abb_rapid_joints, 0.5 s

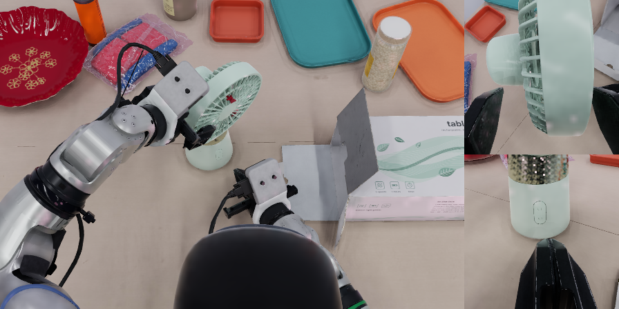R joints -30 -10 26 8 18 21 0, 377 18 46, 81 53 -26, 54 -84 -1, 0. L joints -71 55 -34 -3 -55 62 -11, 399 86 188, 67 -44 -60, -68 -69 -25, 71. Camera -60 14 815, 52 2 -85, 5 -100 1
T_ROB_R: MoveAbsJ [-29.8,-9.6,25.6,7.6,18.0,20.8,-0.3], vmax, fine, tool0;
T_ROB_R: g_MoveTo 0.0;
T_ROB_L: MoveAbsJ [-71.0,55.0,-34.1,-3.4,-54.8,62.3,-11.0], vmax, fine, tool0;
T_ROB_L: g_MoveTo 70.7;

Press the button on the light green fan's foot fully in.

T_ROB_L: MoveAbsJ [-71.3,54.7,-34.0,-4.0,-54.8,61.6,-11.0], vmax, fine, tool0;
T_ROB_L: g_MoveTo 72.1;
